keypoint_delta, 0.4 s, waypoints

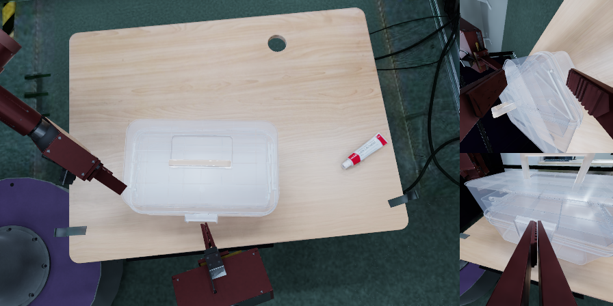R -46 790 47, -29 42 86, 95 1 31, 0. L -233 770 145, 58 71 -40, -56 70 44, 73. Camera 946, 0 97 25, 100 0 0

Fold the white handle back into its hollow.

R499473505502514492502514492 L503491503494504516483522498
